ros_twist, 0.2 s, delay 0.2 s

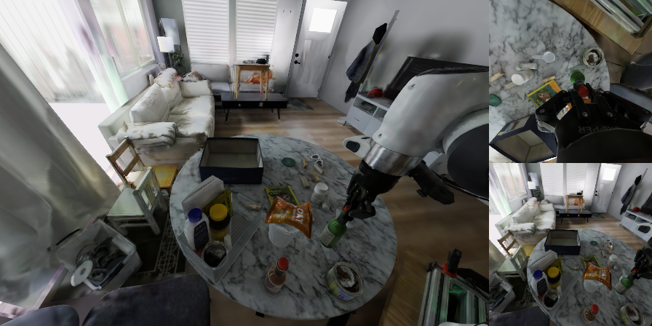R 374 31 230, -2 3 -100, -45 89 4, 27. Camera 379 434 601, 57 -54 -63, -66 -75 5

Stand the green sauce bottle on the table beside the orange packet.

twist: {linear: {x: 0.000, y: -0.001, z: -0.062}, angular: {x: -0.02, y: 0.00, z: 0.01}}
gripper: {position: 0.000}
